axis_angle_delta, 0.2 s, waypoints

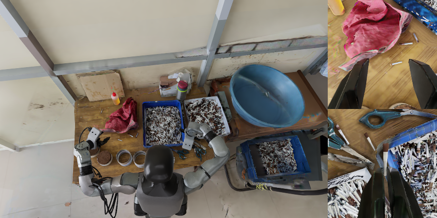R 273 -139 100, 0 5 -100, 26 97 5, 3. L 250 325 143, 68 -45 -57, -54 -84 1, 47. Camera -121 1 1166, 48 1 -88, 5 -100 2

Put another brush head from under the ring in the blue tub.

right position: 1.6 3.5 -0.1; rotation: 0.03 0.68 -0.73 0.6; gripper: 0.0
left position: 0.0 0.0 0.0; rotation: -0.83 -0.45 -0.32 0.1; gripper: 4.7
